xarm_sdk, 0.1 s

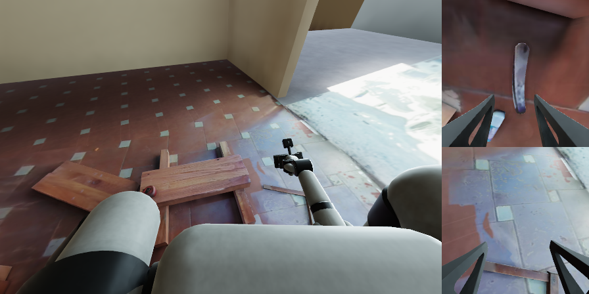R 586 -285 230, 73 -14 -67, 1 -98 22, 89. L 230 478 40, 0 0 -100, -90 -44 0, 56. Base. Camera 67 59 849, 69 0 -72, 1 -100 1
right.set_servo_cartesian([586.0, -285.1, 229.8, 162.0, -45.6, 13.6])
right.set_gripper_position(841)
left.set_servo_cartesian([229.7, 477.9, 39.8, 179.9, 0.2, -64.1])
left.set_gripper_position(528)
base.move(0.0, 0.0, 0.0)

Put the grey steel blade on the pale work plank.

right.set_servo_cartesian([586.1, -285.0, 229.7, 161.9, -45.6, 13.7])
left.set_servo_cartesian([227.2, 475.1, 34.9, 179.9, 0.2, -64.1])
left.set_gripper_position(527)
